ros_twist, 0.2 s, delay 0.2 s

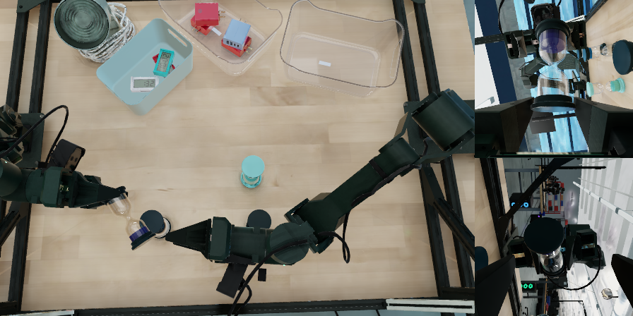R -245 87 206, 11 99 0, 0 0 100, 79. L -166 191 197, -12 -99 0, 14 -2 -99, 46. Camera -308 -4 909, 27 -2 -96, -4 -100 1

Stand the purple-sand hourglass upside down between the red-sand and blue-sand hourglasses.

right_twist: {linear: {x: 0.000, y: 0.000, z: 0.000}, angular: {x: 0.00, y: 0.00, z: 0.00}}
right_gripper: {position: 0.080}
left_twist: {linear: {x: -0.002, y: -0.009, z: 0.006}, angular: {x: 0.01, y: 0.11, z: 0.07}}
left_gripper: {position: 0.000}
